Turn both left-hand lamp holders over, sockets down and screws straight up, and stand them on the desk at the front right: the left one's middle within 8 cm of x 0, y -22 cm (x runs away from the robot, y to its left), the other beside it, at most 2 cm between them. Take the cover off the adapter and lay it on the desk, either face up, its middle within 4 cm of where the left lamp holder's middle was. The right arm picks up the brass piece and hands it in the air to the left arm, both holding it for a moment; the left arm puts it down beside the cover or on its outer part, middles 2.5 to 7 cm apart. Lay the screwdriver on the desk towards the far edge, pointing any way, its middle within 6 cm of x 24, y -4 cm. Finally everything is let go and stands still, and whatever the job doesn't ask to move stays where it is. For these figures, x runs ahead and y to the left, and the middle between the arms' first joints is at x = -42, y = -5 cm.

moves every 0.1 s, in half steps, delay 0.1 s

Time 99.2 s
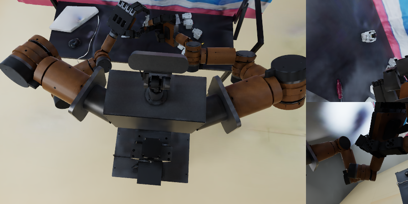C574 R492767435406469486534408479038e614752375 L486765440564572526503464593069e375777349

L504502502
L502502502e491498517
L500500502500500500484e489498517
L500500500500502500484
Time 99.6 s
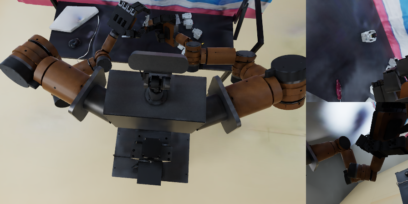C574 R492767435406469486534408479038e614752375 L486765440564572526503465593064e374777351

hold
hold
hold
hold
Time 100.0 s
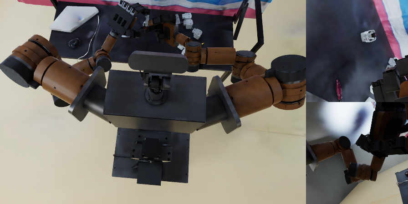C574 R492767435406469486534408479038e614752375 L486765440564572525503464593054e374777352

hold
hold
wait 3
R500500500498500500538
R500500500498500500538
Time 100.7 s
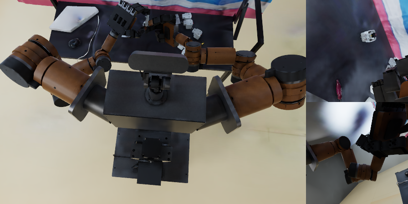C574 R492767435406469486534408480050e614752375 L486765440564572525503464593054e374777352

R500500500500500500511
hold
hold
hold
